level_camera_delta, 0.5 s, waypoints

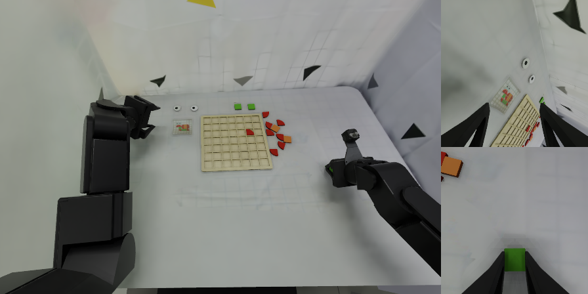R 325 527 232, -4 86 51, 99 -3 13, 23. L -207 475 381, 36 71 60, 36 -70 62, 59. Base. Camera 555, 0 87 50, 100 0 0

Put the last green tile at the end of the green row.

R360473613505502503489 L500500500500500500501
